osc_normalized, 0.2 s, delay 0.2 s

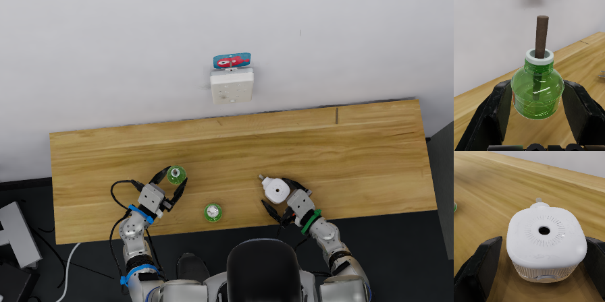R 256 -60 18, 66 69 -31, 71 -70 -3, 74. L 287 182 104, 79 -60 -13, -60 -80 1, 45. Camera 28 64 1481, 22 0 -97, -2 -100 0

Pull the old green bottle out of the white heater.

[-0.045, -0.006, 0.175, -0.006, -0.003, 0.004, -0.99, 0.000, 0.000, 0.000, 0.000, 0.000, 0.000, 1.00]
